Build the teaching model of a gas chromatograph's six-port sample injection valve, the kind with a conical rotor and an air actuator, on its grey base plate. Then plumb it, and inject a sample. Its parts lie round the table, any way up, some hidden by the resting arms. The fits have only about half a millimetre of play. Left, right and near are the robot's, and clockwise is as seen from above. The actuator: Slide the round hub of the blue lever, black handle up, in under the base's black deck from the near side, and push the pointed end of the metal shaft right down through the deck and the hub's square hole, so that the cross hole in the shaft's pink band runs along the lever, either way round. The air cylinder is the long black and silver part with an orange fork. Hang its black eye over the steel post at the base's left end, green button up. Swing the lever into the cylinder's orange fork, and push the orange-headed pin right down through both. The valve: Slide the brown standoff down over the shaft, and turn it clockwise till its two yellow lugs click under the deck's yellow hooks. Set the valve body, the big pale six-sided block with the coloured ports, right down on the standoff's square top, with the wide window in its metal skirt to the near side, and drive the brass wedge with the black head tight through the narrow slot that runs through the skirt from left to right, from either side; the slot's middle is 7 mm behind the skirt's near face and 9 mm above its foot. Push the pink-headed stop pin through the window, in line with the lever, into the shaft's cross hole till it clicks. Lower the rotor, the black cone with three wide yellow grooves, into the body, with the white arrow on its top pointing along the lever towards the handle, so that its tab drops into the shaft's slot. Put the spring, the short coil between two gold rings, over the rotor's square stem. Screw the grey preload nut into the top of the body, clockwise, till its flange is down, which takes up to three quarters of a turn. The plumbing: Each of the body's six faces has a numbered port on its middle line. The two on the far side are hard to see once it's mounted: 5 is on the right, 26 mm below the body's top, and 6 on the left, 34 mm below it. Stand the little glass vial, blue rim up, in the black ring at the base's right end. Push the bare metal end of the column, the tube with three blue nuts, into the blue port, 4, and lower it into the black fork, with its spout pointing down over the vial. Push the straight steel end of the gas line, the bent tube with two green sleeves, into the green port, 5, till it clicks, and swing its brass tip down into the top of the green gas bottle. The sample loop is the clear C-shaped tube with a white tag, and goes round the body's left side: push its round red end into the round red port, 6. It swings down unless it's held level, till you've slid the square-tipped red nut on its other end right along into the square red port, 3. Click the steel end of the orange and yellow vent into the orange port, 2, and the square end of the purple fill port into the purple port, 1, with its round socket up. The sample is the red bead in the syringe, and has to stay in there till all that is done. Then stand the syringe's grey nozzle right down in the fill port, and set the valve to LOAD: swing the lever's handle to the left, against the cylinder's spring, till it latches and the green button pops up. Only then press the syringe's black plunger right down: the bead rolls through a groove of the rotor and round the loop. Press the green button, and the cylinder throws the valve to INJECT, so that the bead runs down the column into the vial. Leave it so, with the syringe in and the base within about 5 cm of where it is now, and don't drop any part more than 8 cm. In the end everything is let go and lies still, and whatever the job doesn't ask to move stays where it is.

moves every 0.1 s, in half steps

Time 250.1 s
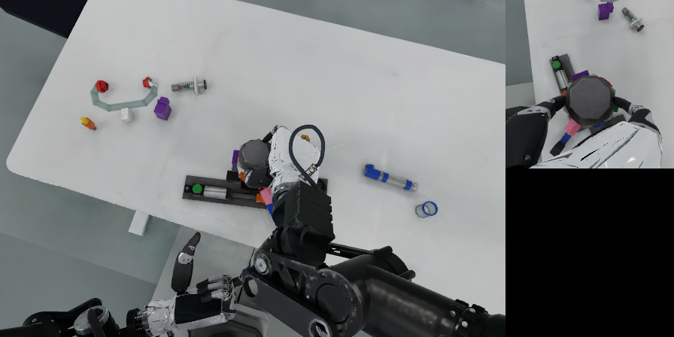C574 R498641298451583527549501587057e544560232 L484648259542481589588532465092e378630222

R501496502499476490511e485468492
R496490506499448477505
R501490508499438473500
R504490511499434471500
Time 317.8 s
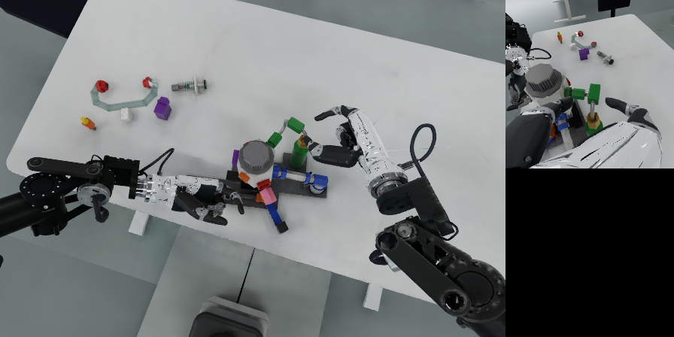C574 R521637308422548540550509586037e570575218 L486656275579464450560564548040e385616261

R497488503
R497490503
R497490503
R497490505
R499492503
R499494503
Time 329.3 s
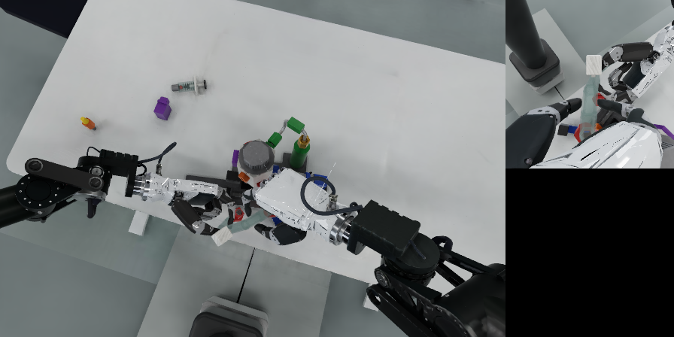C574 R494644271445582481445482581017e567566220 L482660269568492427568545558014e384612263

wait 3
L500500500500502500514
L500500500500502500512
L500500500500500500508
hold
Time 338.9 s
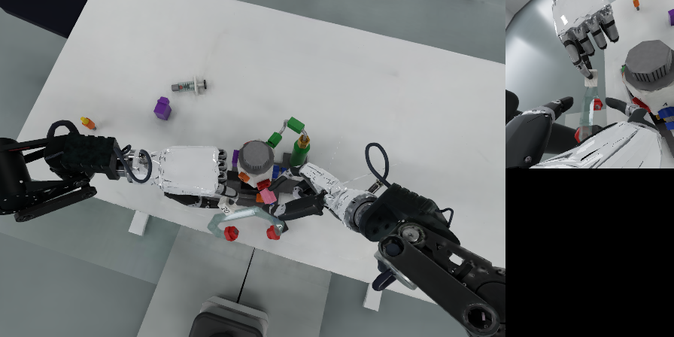C574 R502638279413549492522553582037e569563217 L483648279547578458587451508017e380600267

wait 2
R528496491 L478498499494492496490
R552492479 L456498496487482494490
R585496465 L424502494479470492490
R606500456 L404502490473462488490
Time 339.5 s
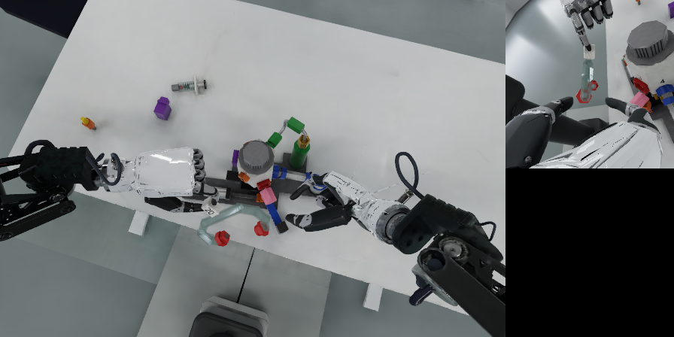C574 R514637274413549491521553582037e574562208 L474646278560569458580446527017e371598259

R618510455 L394510491464452487490
R615520453 L394512491460446486490
R601528460 L410518494456442483490
R585530465 L427522495452438482490
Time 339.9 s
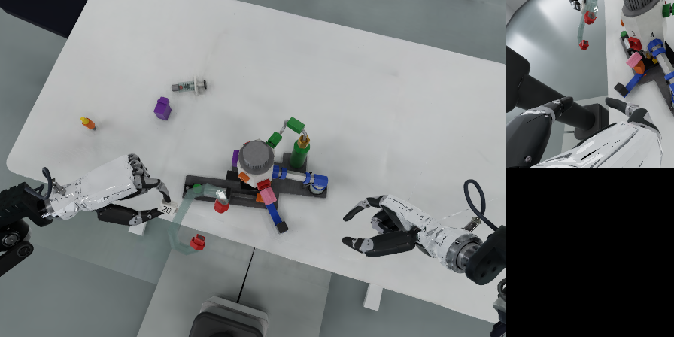C574 R534641266413549492522552582037e581563196 L455647279583547471552451570017e361592247

R563528473 L455526498449438481490
R550524479 L478526503451440478490e487540443
R525516487 L509524509454442477490e494578426
R509508495 L527536506451444478490
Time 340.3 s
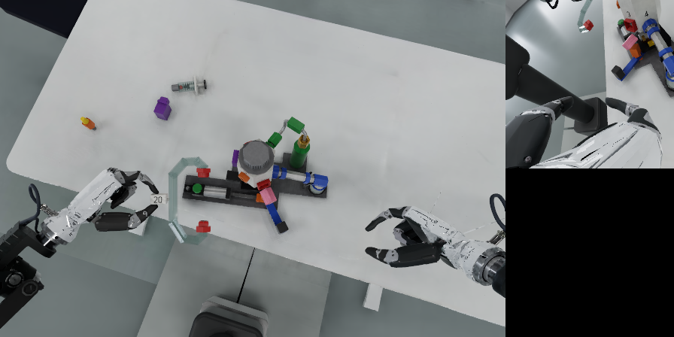C574 R542644263413549492523553582037e582564193 L452652283596529499509474596017e360601236

R501504497 L549530509456450477490
R501504497 L565522518465454478490e558622428
R501504496 L563514519473464482490
R499504496 L559506514478474484490
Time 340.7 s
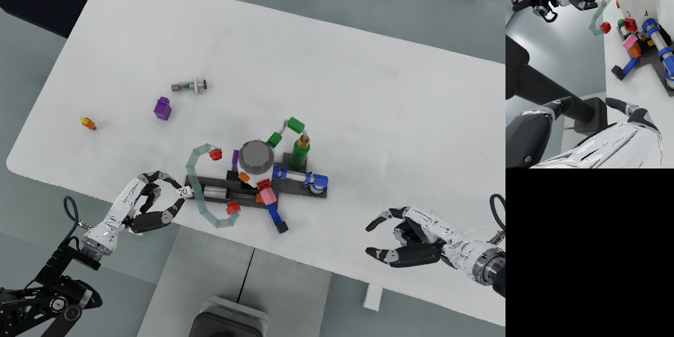C574 R543644263413549492523553582037e582564193 L462658286595522522478498597017e370622225

L554496518491486491490
L555492520497496492490e554550484
L534494512e535530484
L513498500
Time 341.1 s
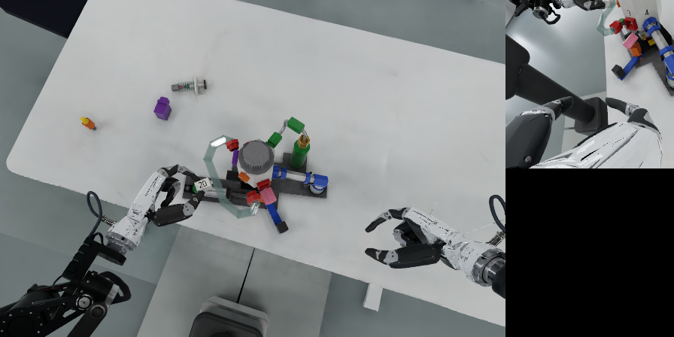C574 R542645262413549492523553582037e582565193 L470657289595518526474501596017e378630222

hold
hold
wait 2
L505498503
L508496506502498499490
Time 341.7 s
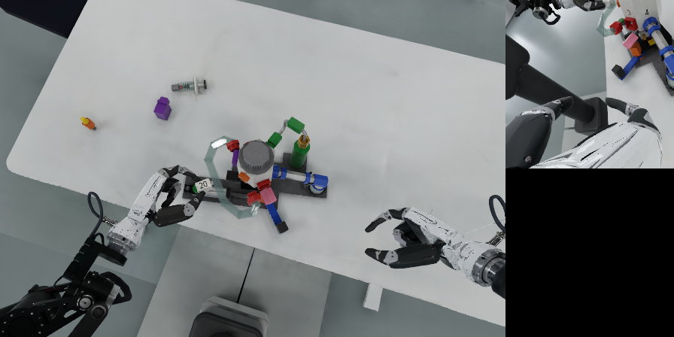C574 R542645262413549492523553582037e582565193 L471657289595518526473501596017e379631222

L508496506e520516472
L509498503e524518465
L512504498
L511502501
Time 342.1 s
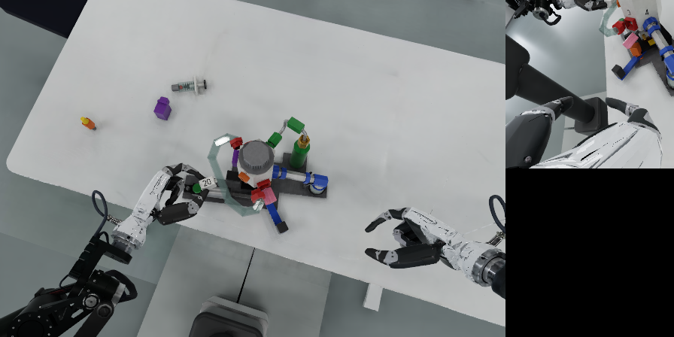C574 R542645262413549492523553582037e582565193 L472657290595518526473501596017e382633218

L509500503e523512475
L511500503e529514467
L510502499
L509500501
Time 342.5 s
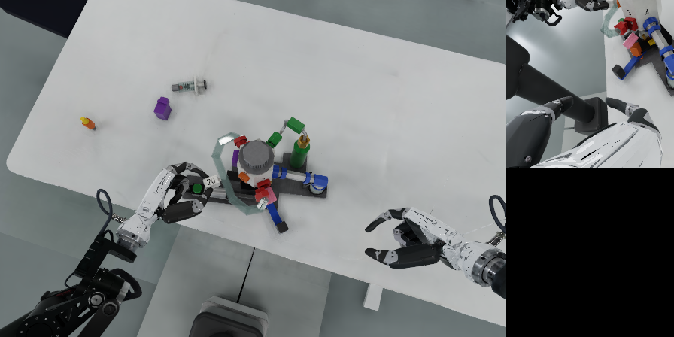C574 R542645262413549492523553582037e582565193 L474657291595518527473501596017e387635214

L509500503
L510498505e520508485
L511498503e522510482
L511500501
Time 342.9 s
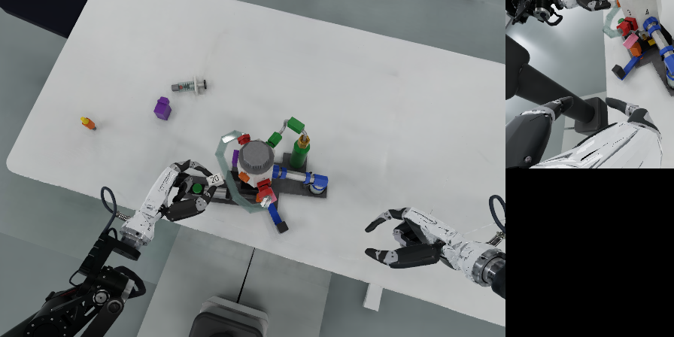C574 R542645262413549492523553582037e582565193 L476657291595518526473501596017e390637212

L509502503
L505500503
hold
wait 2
L503498497
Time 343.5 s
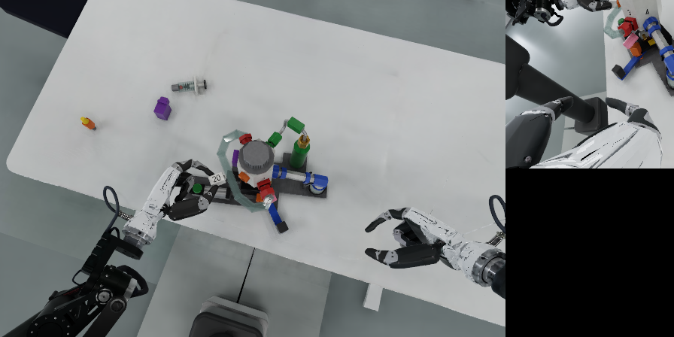C574 R542645262413549492523553582037e582565193 L477657292595518527473501596017e390637212

L504498494502500499490
L504498494
L502500493
L502502493
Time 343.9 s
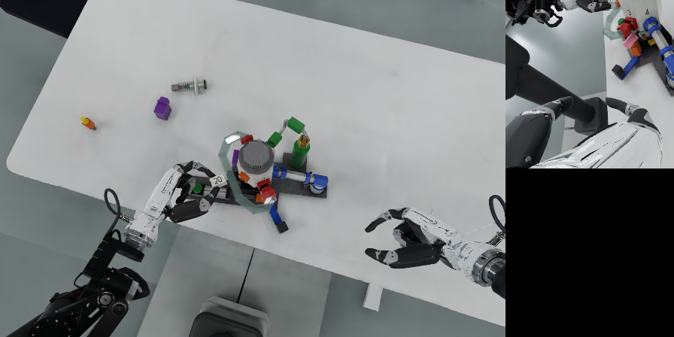C574 R542645262413549492523553582037e582565193 L478657291595518527473500596017e391637212

L504500492
L502500493
L502500493
L502500493
